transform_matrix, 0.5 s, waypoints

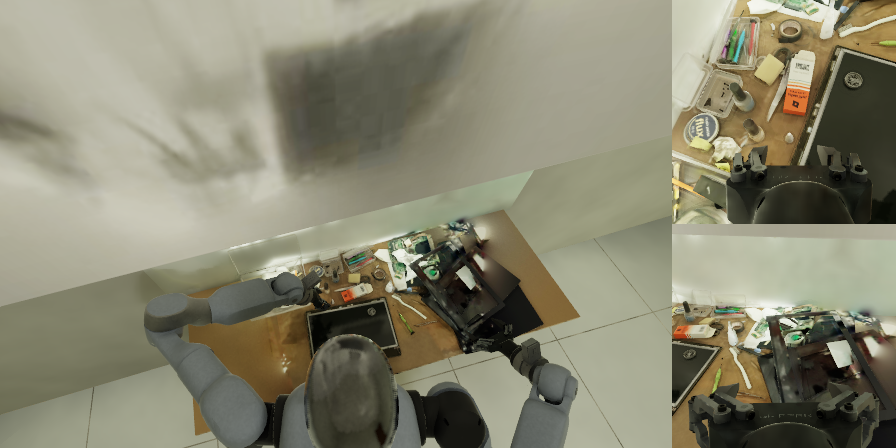R 310 -454 197, 76 32 -57, 39 -92 0, 102. L 462 64 93, 26 -37 -89, -85 -52 -3, 62. Camera -92 13 1389, 57 0 -82, -3 -100 -2
right matrix: 0.523 0.388 0.759 0.310 0.219 -0.922 0.320 -0.454 0.824 -0.001 -0.567 0.197; gripper: 0.102
left matrix: 0.450 -0.854 0.261 0.462 -0.769 -0.519 -0.373 0.064 0.454 -0.032 -0.890 0.093; gripper: 0.062

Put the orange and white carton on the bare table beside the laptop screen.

left matrix: 0.338 -0.925 0.177 0.513 -0.876 -0.377 -0.300 -0.038 0.344 -0.054 -0.937 0.063
